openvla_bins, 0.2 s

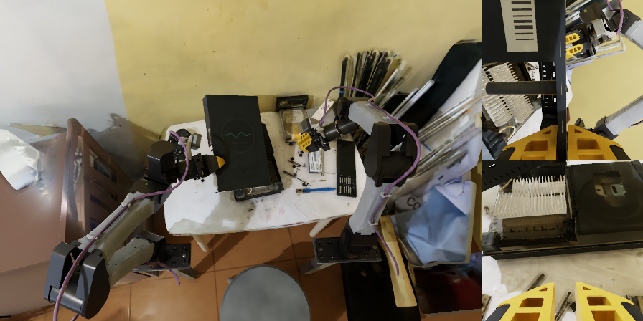R 211 -55 925, -83 37 43, -13 -86 48, 10. L -64 4 795, 88 -22 42, 39 -17 -91, 2. Camera 915, 0 -48 -88

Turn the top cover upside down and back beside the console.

128 128 128 128 128 128 28 145 131 141 93 139 123 0
